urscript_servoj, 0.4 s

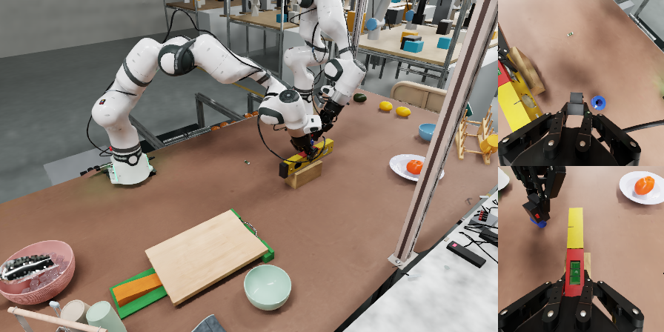R joints 48 40 1 -93 33 147 -69, 465 80 107, -3 43 -90, 100 6 -1, 33. L joints -20 5 -8 -139 -30 133 117, 361 256 129, -29 -28 -91, -83 55 10, 34. Camera 1270 -850 857, -67 51 -55, 61 79 -1
servoj([0.8450, 0.6918, 0.0126, -1.6194, 0.5810, 2.5582, -1.2118]) # right
rq_move(161) # right
servoj([-0.3569, 0.0874, -0.1312, -2.4344, -0.5219, 2.3150, 2.0375]) # left
rq_move(159) # left

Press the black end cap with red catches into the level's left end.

rq_move(254) # right
servoj([-0.2758, 0.1241, -0.0700, -2.3811, -0.6505, 2.3321, 2.0473]) # left
rq_move(255) # left
